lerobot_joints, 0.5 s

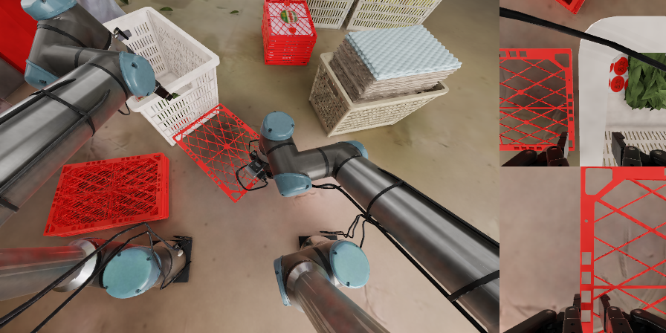R joints 103 -102 133 -122 -89 59, 315 -81 127, 3 2 -100, 72 69 3, 23. L joints 80 -90 103 -121 -103 35, 559 273 296, 26 -28 -93, 73 69 0, 51. Camera 64 -2 756, 40 -4 -91, -3 -100 3
{"right_j1.pos": 103.4, "right_j2.pos": -101.9, "right_j3.pos": 132.6, "right_j4.pos": -122.2, "right_j5.pos": -89.2, "right_j6.pos": 59.4, "right_grip.pos": 27, "left_j1.pos": 80.4, "left_j2.pos": -90.0, "left_j3.pos": 103.1, "left_j4.pos": -120.8, "left_j5.pos": -103.1, "left_j6.pos": 34.9, "left_grip.pos": 59}

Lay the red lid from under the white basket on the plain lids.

{"right_j1.pos": 104.7, "right_j2.pos": -106.3, "right_j3.pos": 135.7, "right_j4.pos": -120.9, "right_j5.pos": -88.8, "right_j6.pos": 45.0, "right_grip.pos": 0, "left_j1.pos": 81.6, "left_j2.pos": -92.8, "left_j3.pos": 94.8, "left_j4.pos": -109.5, "left_j5.pos": -103.4, "left_j6.pos": 36.0, "left_grip.pos": 60}
